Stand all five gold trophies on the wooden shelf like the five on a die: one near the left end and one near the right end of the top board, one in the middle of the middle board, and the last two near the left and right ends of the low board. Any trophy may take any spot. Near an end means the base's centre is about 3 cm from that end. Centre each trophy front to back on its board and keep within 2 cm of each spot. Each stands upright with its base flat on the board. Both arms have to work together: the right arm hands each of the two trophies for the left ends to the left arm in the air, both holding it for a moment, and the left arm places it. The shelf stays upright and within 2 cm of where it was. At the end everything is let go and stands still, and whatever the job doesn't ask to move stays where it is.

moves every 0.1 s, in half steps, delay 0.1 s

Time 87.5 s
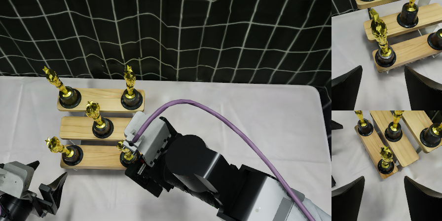C570 R490655287427551545553500585060 L442672284535532588593500463063

done
